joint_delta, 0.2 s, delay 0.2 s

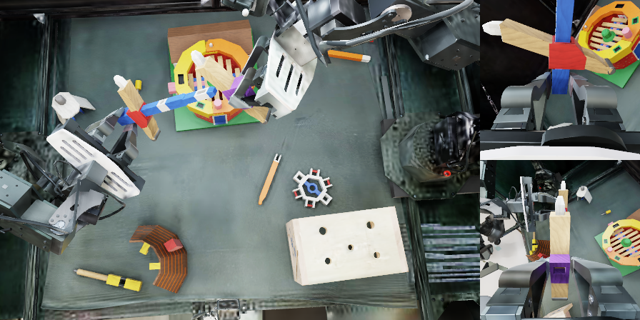R joints -6 -8 -19 8 75 23, 9 -36 427, -6 65 -75, 88 -33 -36, 22. L joints -31 -7 19 58 99 120, 28 149 295, 86 -20 -48, -50 -54 -67, 18. Camera -191 -26 901, 23 -2 -97, -5 -100 0

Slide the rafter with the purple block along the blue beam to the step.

R495512499497491497478 L500500500500500500482
